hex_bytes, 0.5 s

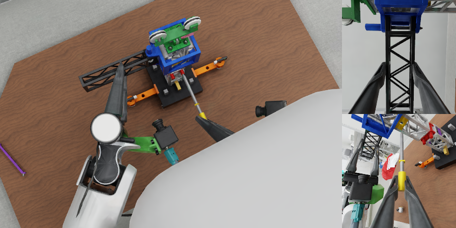R 56 643 103, -75 25 62, 45 87 20, 9. L -71 609 162, 12 0 99, -1 100 0, 34. Camera 817, 0 99 17, 100 0 0

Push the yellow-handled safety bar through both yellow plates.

81E80083B800800800FFF800800800800800800FFF
